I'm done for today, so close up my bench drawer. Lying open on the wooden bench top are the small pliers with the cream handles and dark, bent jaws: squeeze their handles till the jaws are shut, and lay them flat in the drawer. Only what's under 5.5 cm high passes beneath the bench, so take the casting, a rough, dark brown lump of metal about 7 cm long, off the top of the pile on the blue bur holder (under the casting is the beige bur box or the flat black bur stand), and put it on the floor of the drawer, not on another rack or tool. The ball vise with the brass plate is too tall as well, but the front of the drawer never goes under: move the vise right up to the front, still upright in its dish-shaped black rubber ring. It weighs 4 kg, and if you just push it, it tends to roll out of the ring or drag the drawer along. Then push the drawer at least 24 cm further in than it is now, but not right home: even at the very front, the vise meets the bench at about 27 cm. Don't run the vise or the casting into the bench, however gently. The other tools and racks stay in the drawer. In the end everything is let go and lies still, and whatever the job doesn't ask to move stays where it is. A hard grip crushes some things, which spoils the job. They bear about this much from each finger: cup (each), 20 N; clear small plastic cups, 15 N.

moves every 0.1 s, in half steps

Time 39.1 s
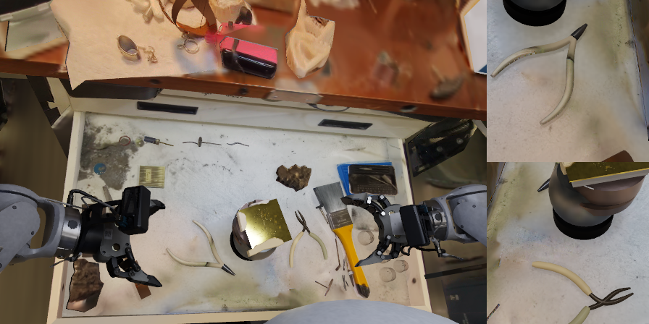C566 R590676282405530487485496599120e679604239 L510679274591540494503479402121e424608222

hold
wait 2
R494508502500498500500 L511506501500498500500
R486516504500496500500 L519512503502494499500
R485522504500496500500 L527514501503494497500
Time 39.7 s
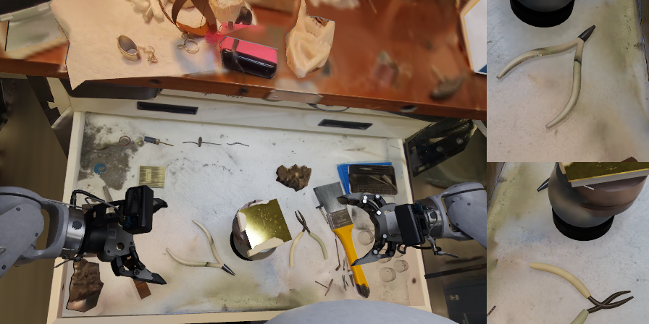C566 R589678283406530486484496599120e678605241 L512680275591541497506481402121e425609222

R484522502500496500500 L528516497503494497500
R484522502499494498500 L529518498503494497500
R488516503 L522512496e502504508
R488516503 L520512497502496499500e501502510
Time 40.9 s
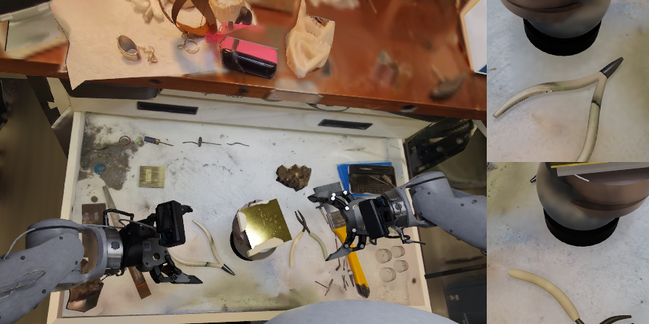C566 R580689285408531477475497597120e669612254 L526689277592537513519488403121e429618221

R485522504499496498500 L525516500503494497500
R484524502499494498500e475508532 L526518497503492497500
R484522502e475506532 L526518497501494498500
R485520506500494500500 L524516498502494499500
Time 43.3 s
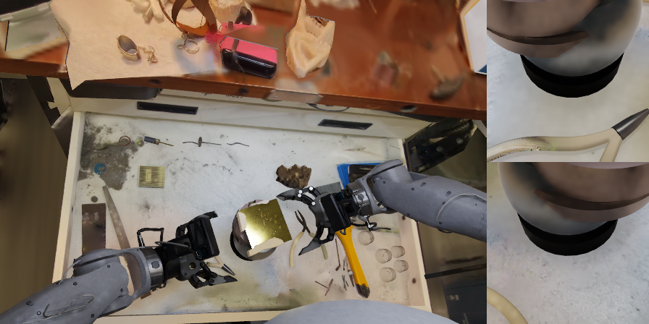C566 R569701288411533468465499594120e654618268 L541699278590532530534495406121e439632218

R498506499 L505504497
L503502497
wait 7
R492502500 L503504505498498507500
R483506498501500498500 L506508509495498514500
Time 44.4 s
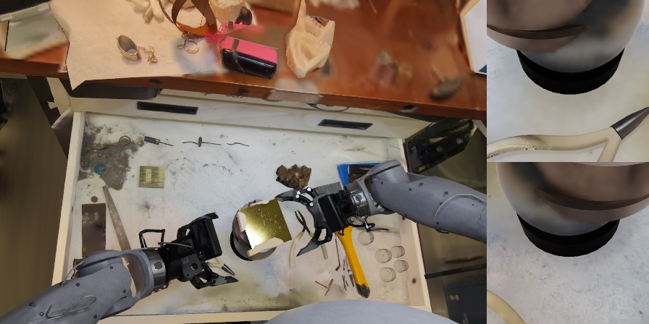C566 R568703287412534468465499594120e653618268 L542701278588536530535494406121e440632218

R478508496504500491500 L515502510495500514500
R477508492505498486500 L518504514497500513500
R478506494505498488500 L523502515497500511500
R478506496506500490500 L524502512497502511500
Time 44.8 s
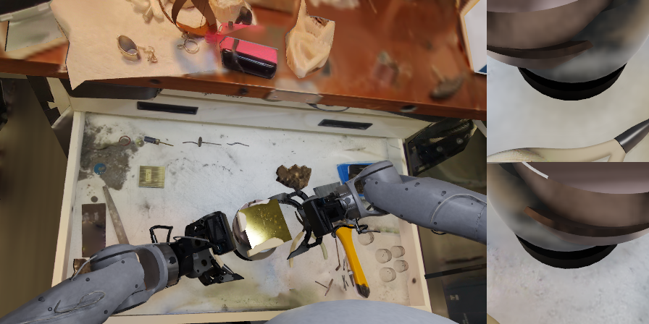C566 R564706286415543468465500594120e653618269 L545703280584546529535494407121e441633219

R478508496502500493500 L524502512500502506500
R478508494e489498511 L526504512
R479508493500500500490 L521510509500500500488
R486510493502500499490 L517510510500500500488
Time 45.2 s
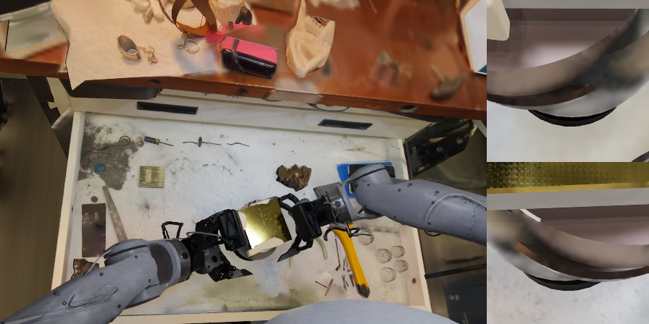C566 R560708285416545469465500594114e651618270 L550704281583548528535495406114e444636221

R487506497502500499479 L513506509500500500480
R488504495500500500485 L510504508500500500486
R491500496498500501471 L507502504500500500471
R495498497498500501478 L505500503500500500478
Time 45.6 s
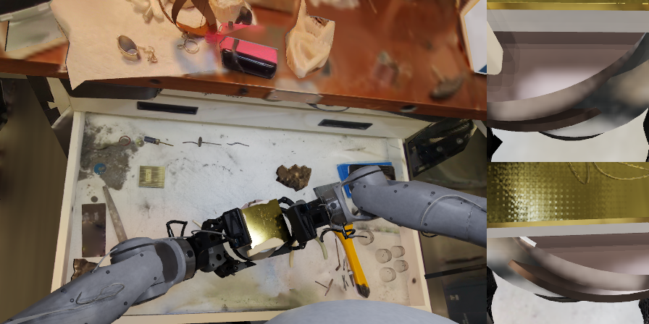C566 R559708284416545469465500594087e650619270 L552705282583548528535494407087e446638222

R495496497500498500460 L503496503500500500460
R493496496501498502465 L507494502502500499465
R488492495499498504462 L509490502501500498462
R483488492497498505462 L513486503501502496462
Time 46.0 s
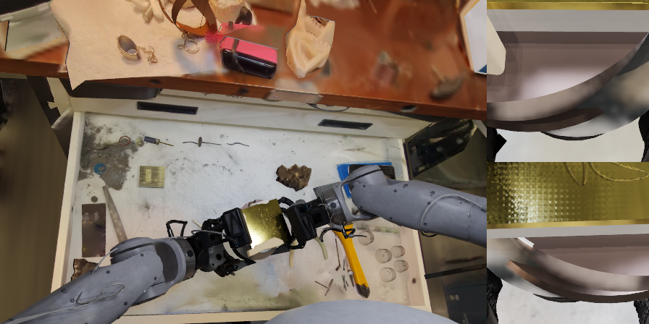C566 R559708284416545469465499594083e650619270 L552705282583548529535495407084e446638222

R479482491498498507463 L518480504502502493462
R473476491496498509490 L522474506502500493490
R471470493496500509490 L523468508502500491490
R467464494497500511490 L525460508504500491490
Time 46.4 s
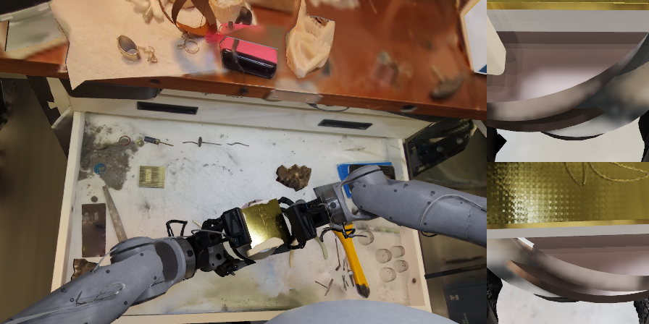C566 R559708284416545469465500594083e650619270 L552705282583548528535494407084e446638222

R465458495497500513490 L527456509503500489490
R464452497495500514490 L528450511505500488490
R464448495495500514490 L528446511505502488490
R464444497496498516490 L528442511505502488490
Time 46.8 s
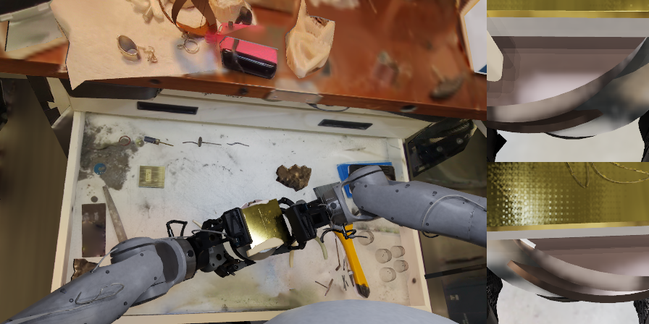C566 R559708284417546469466500594083e651618270 L552705282583549528535494407084e445637221

R464446497498498515490e497488511 L528444511507502486490e505504495
R465450499498498515490 L528446513507500486490e507506494
R466454497496498516490 L530452511505500486490
R464456497496500516490 L530452511505500488490
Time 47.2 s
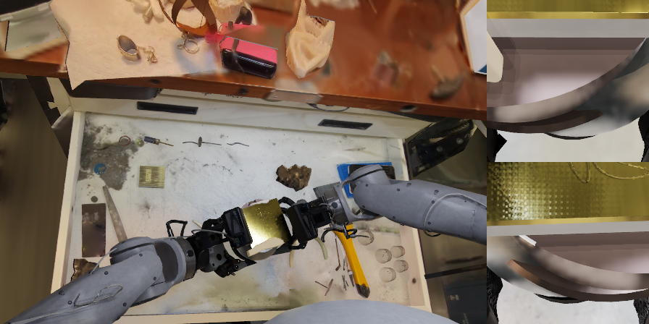C566 R559707284417546469465500594083e651617271 L551704282583548528535494407084e445637220

R465456499498500515490 L528452513505500488490
R465456499498500515490 L528452513507502486490
R464456497496498516490 L530452511507502486490
R464456497496498516490 L530452511505502486490
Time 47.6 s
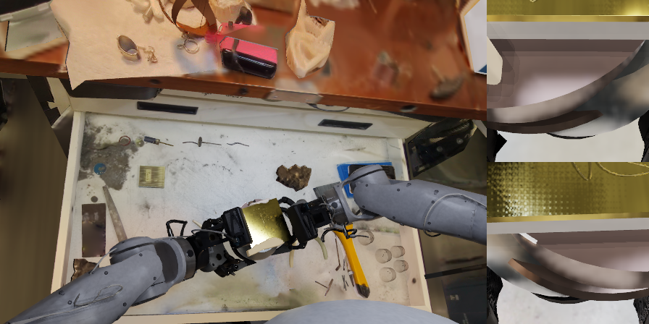C566 R559707284417546469465500594083e651617271 L551704282583548528535494407084e445637220

R464456497496500516490 L530452513505500488490
R464456497498500515490 L530452513505500488490
R464456497498500515490 L530452511507502486490
R466456497496498516490 L530450511507502486490
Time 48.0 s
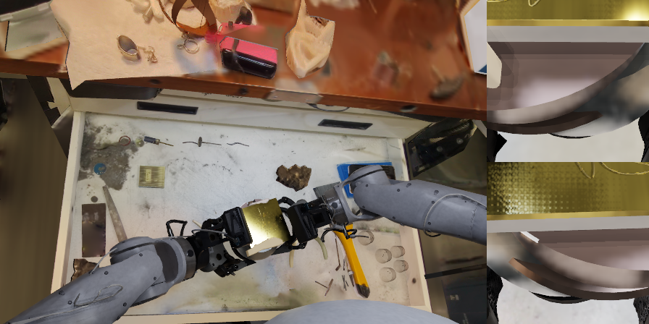C566 R559707284416546469465500594083e651617271 L551704282583549528536494407084e445637220

R466456497496498516490 L530450513507502486490
R464456497495498514490 L530452513505502486490
R464456497495500514490 L530452511505502486490
R465458499498500515490 L530452513507500488490
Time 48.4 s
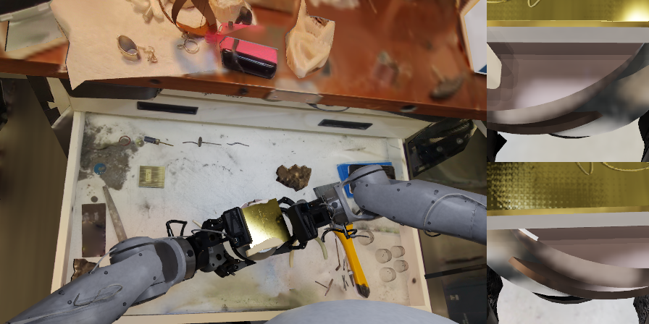C566 R559707284417546469465500594083e651617271 L551704282583549528535494407084e445637220

R465456499498500515490 L530452513507500488490
R464456497498498515490 L530450513507502486490
R466456497496498516490 L530450511505502486490
R466456497496498516490 L530450511505502486490
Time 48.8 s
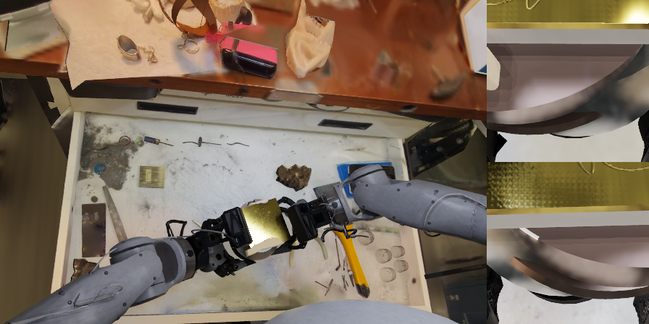C566 R559707284416545469465500594083e651617271 L551704282583549528536494407084e445637220

R464456497498500515490 L530450513507502486490
R465458499498500515490 L530450513507502488490
R464458497495498514490 L530450513507502488490
R464456497495498514490 L530450513505500486490
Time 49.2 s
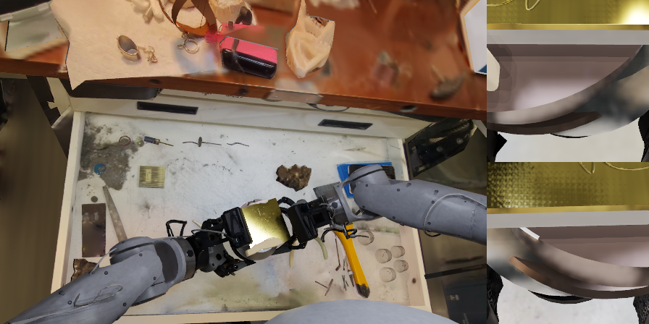C566 R559707284417546469465500594083e651617271 L551704282583549528535494407084e445637220

R465456499498500515490 L530450513507500486490
R465456499498500515490 L530450513507502486490
R464456497496500516490 L530450513507502486490
R468456488487500512490 L534448503497502482490
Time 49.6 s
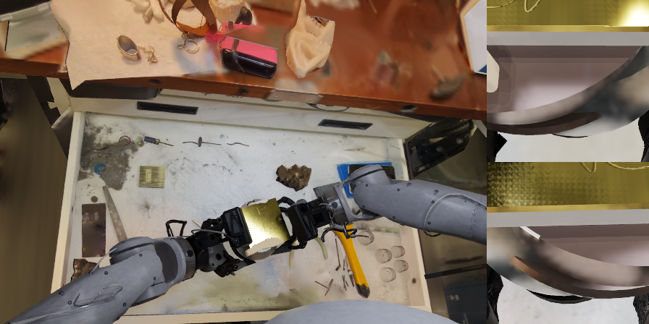C566 R559707284417545469465501594083e651617271 L551704282583549528535493407084e445637220

R472456481479498508490 L538448494488502480490
R475456476477500506490 L541448489486504479490
R476456473479502508490 L542448487487504481490
R475458478484502510490 L539448490493504481490
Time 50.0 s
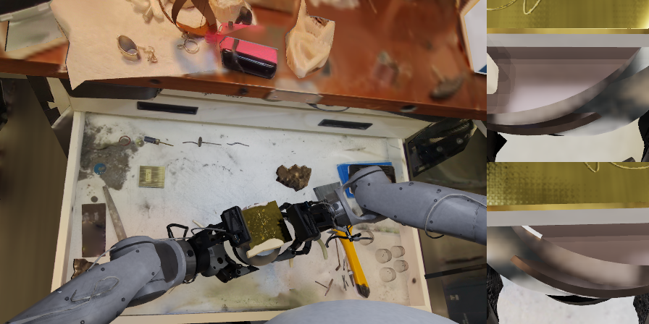C566 R560706279418545464467514593083e652616270 L553704278585548521534480408084e445638220

R475460476490504511490 L539448490500506484490
R476460471495508512490e514484496 L540450485504510484490
R476462473495506514490e512484499 L540450485505508486490
R478462471495506514490 L541450485504510484490
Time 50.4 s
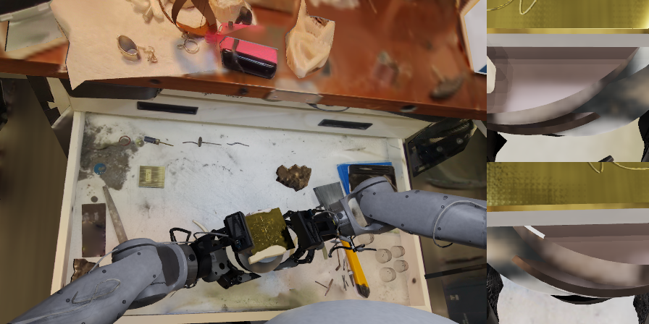C566 R562706276417545468472515595083e655614269 L554704274586548517530479407084e445638220

R477460469495508514490 L540450481504512484490
R477460469495508512490 L540450479502512485490
R477462469497510511490 L540450479502512485490
R477462467497510513490 L539450477505514486490
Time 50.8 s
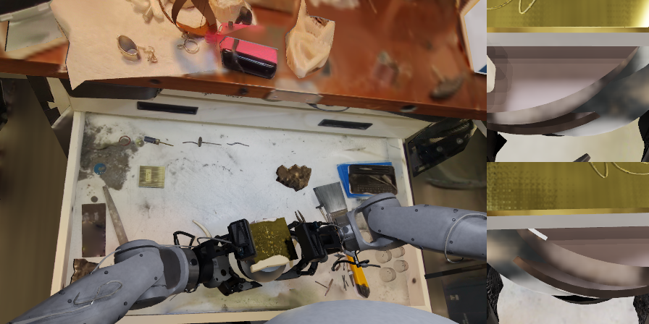C566 R563706271415545474478515597083e660614265 L555704270587548511523479405084e445637221

R477464467495510514490 L539450477502514485490
R475464467495510514490 L539450477502514485490
R477464467497512513490 L539450475502516485490
R476464471497510511490 L537450477502514485490
